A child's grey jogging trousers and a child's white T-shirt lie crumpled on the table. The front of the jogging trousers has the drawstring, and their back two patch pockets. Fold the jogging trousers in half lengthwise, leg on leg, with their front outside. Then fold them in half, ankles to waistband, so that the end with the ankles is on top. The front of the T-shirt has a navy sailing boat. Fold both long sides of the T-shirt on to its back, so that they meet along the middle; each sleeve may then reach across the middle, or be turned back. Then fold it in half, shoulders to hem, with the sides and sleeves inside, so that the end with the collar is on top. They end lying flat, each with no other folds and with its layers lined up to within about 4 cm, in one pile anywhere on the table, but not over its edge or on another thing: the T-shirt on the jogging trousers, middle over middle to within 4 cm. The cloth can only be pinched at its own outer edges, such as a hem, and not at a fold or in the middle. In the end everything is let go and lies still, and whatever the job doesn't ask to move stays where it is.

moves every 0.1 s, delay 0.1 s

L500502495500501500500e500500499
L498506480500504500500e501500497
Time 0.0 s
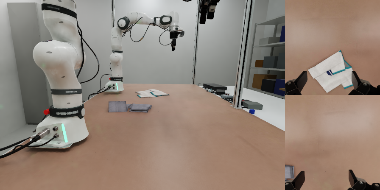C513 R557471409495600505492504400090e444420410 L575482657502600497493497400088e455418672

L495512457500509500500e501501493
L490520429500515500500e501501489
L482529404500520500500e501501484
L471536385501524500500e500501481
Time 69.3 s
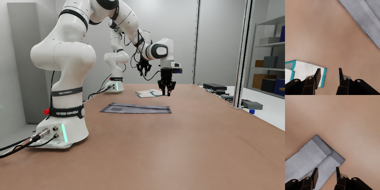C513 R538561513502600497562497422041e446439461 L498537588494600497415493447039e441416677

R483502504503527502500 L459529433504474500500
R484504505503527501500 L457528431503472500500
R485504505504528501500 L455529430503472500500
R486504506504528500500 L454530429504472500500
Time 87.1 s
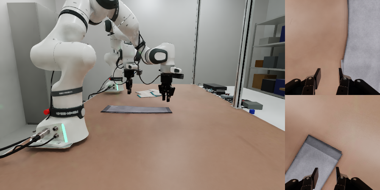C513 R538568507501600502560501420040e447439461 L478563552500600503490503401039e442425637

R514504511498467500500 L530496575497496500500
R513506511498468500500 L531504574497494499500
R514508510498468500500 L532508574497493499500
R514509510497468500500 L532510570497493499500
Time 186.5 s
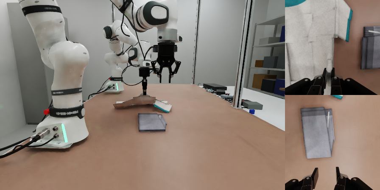C513 R526529440500600500600500498040e424419396 L504557524501598478502478402012e443437621

L490483552474500499490
L494497540480500498490
L498506527483499498490
L503513518483500498490
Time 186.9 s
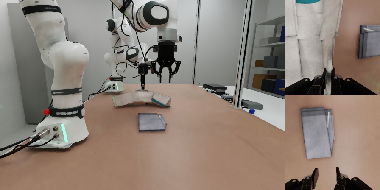C513 R526529440500600500600500498040e424419396 L500555540499588453502453412012e445425637

L506518516484499498490
L508513510488499497490
L510524506491499498490
L509536502493499499490
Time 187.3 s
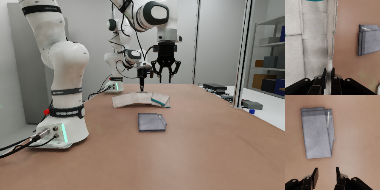C513 R526529440500600500600500498040e424419396 L499561547501581442501442419012e448425638

L508536497496499500490
L508532495
L510520490
L511509485
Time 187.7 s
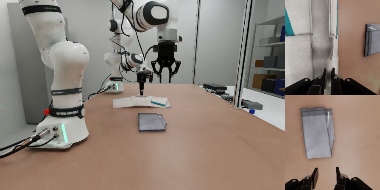C513 R526529440500600500600500498040e424419396 L498570550501580441501441420012e450427635

L512502484497499500518
L512500484497499500518
L511500485497499500518
L511501486497499500510
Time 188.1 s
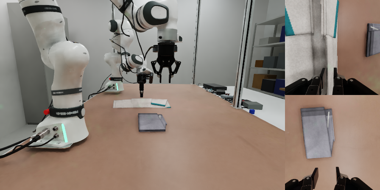C513 R526529440500600500600500498040e424419396 L499570549501580440501440420030e451428634

L510502488
L507504492
L504505496
L500503498
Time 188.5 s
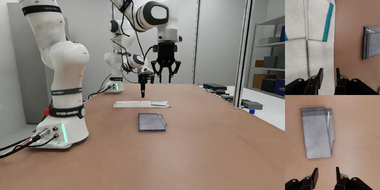C513 R526529440500600500600500498040e424419396 L501570546501579438502438421030e452429633

hold
L498498501
L499497501
L499493503
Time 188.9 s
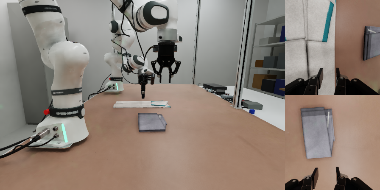C513 R526529440500600500600500498040e424419396 L501571546501579438502438421030e452430632

L499490505
R501502504500500500484 L495472513502503498510
R502503507500499500484 L491455522504506497510
R506510522500498500484 L475452527510517493509
R506509521 L471459526509516493500
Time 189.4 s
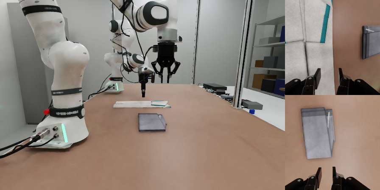C513 R526529441499600501600501499025e425419397 L501565547500581441494442419040e450427636

R512515532499496499500 L460467525512522491500
R512512524498497499500 L463479522511519492500
R516517536498496499500 L460486520514523490500
R515513527499497499500 L461489518514523489500
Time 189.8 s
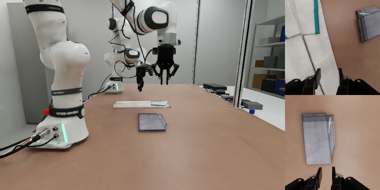C513 R527533449499600500600501502025e429418401 L492558551494587451471451418039e446422645

R518517539499495498500 L457489517516527488500
R516513528499496498500 L459489517515526487500
R517517538499496499500 L454487518516530486500
R514513528499497499500 L462489518513524490500
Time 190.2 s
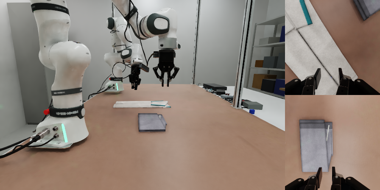C513 R529537458499600500600501506025e434418409 L481557552495595468441471424039e443420650

R517517537499496499500 L455487519516530488500
R521522548499496498500 L457492520515530488500
R524527561500495498500 L457497519514531488500
R528534574499495499500 L463505515510526492500
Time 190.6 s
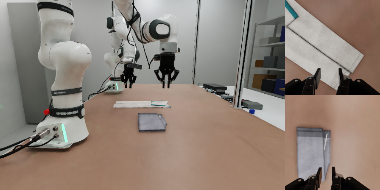C513 R532541471499600501600501510025e440420420 L469555556497599484418489444039e440418653

R531540581498496499500 L469513514508523494500
R534542582498496499500 L476517515506521496500
R535542581498496498500 L480521514505521496500
R535542581498496498500 L481524514505521496500
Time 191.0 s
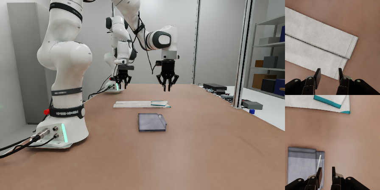C513 R538552495498600501599502514025e449428439 L460559559497600491407494463039e439419652

R535540583499497498500 L480525512505521496500
R534538583499497499500 L479525510505521496500
R533537581 L479525508504521496500
R531536578499498499500 L480524507504520496500
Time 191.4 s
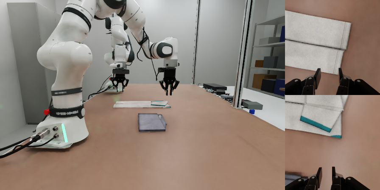C513 R545563519499600500598501519025e458442456 L454565562497600497402497482039e438420649

R531535575 L481523506503519496500
R525527556 L487517505502515496500
R520518537499501499500 L492512503501510497500
R515509519 L497506501500506497500
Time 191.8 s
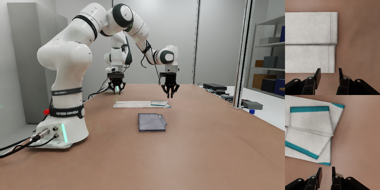C513 R550572537500600499597500522025e464457467 L448571564498600501400498496039e438421645

R511501508 L500503500499504497500
R508497502500503500500 L501501499499503497500
R506497501500503501500 L501501499499503497500
R504498500500503501500 L501501499499503497500
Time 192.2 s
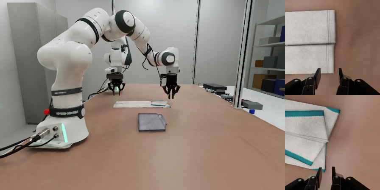C513 R552572539500600499597500522025e466461469 L448571564498600501400498498039e438421644

R503500501 L501501499499502497500
R502502501
R501503501
R500503501 L500501502
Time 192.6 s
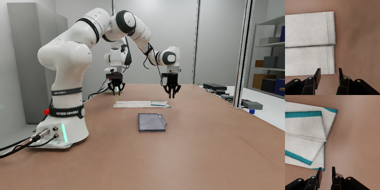C513 R553572539499600499598501520025e467462469 L448571563500600500400500501039e438421644

L500501502
L501500502
hold
R500498499
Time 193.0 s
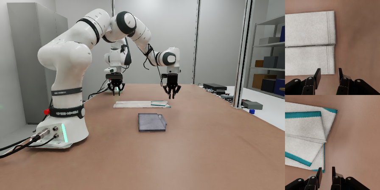C513 R553573539499600499598501520025e467463469 L448572564501600500400501500039e438421644

R500498498
R500499498
R500499498
R500499498
R499499498
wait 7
R497505498 L499505499
R495511498500501499500 L498511498
R493518498 L498518497
R492522499500502499500 L498524496500499500500
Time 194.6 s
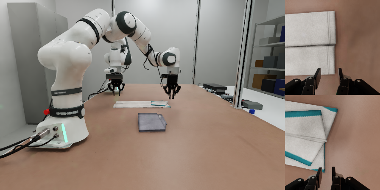C513 R552574538499600499598501520025e467463469 L448572563501600500400501500039e438422643

R492522501 L498527496
R494521503 L498527495501498500500
R496519504502502499500 L498524495
R498515505502502499500 L499518494
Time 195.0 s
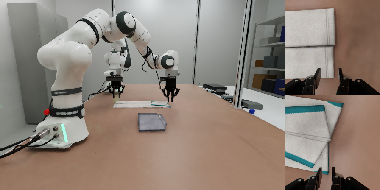C513 R549579537499600498598502519025e466463470 L448578564501600500400501498039e438423639

R499514505502502499500 L500514492
R499514506502503499500 L501513491
R499515507502503499500 L501514491
R498516507502502499500 L501515491
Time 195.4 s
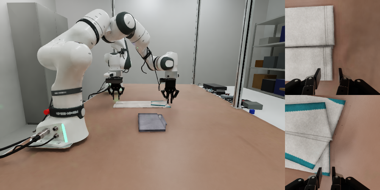C513 R549581536499600497598502518025e466463470 L447580564501600500400501498039e438425637

R499515507502502499500 L501515491
R500512507502502499500 L501512491
R501509507503502499500 L501510492
R501507508503502499500 L501508492
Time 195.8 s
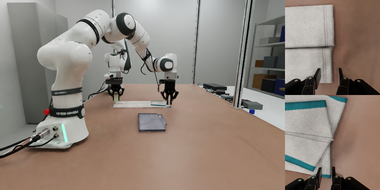C513 R548583536499600497598501518025e466464470 L447582563501600500400501498039e438426635

R501507508503502499500 L501507493
R501507507503502499500 L501507493
R500506506 L501507494
R500505504501501499476 L501506495501499500460
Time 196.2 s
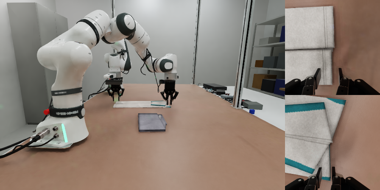C513 R548584538500600499599500517025e466464471 L447583562501600500400501498039e439426634

R500503502500500500476 L500504497501499500460
R501501501500500500477 L500501499500499500462
R502499500500500500489 L500499501500500500477
R502498500500500500488 L500497502500500500488
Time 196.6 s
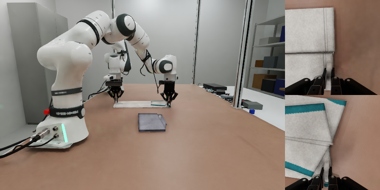C513 R548585538500600500599500516012e466465471 L447585561501600500400501497012e439428631

R502498500500500500489 L500497502500500500488
R502498500 L500497502500500500488
R502498500 L500497502
R502498500 L500497502
L500497502
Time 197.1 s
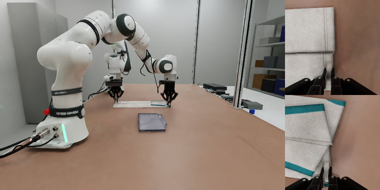C513 R548585539500600500599500516012e466465471 L447585561501600500400501497012e439428631

L500497502
L500497502
L500497502
L500497502
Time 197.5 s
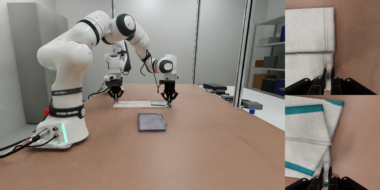C513 R549585539500600500599500516012e466465471 L447585561501600500400501497012e439428632

L500498503
L500499504
L500500504
L500500503
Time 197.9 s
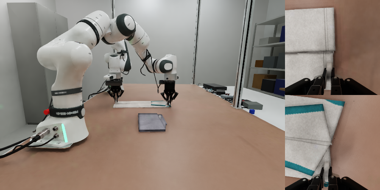C513 R548585538500600500599500516012e466465471 L447584561501600500400501497012e439427632

L500500502
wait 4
R500498500 L500498500
R500495500 L501496500
R497476499 L503481500
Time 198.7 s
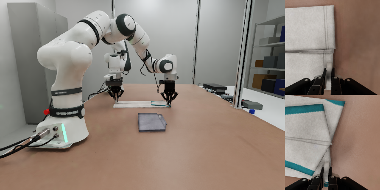C513 R548584538500600500599500516012e466464471 L447584562501600501400501497012e439426634

R495458499 L505466500
R490431496 L509444499
R485410494 L511426498499502499490
R481400490499501500490 L513417498499503499490
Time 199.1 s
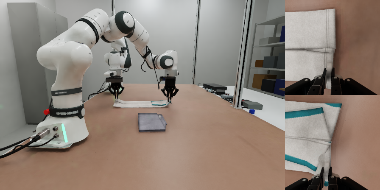C513 R549571540499600500599500516012e463459469 L449573562501600502400501496012e438423642

R479399485499502500490 L515414498498504498490
R479408475498504499490 L517421496498505497490
R480418468498506498490 L518429493498507495490
R482436449497511498490 L520447486498511491490
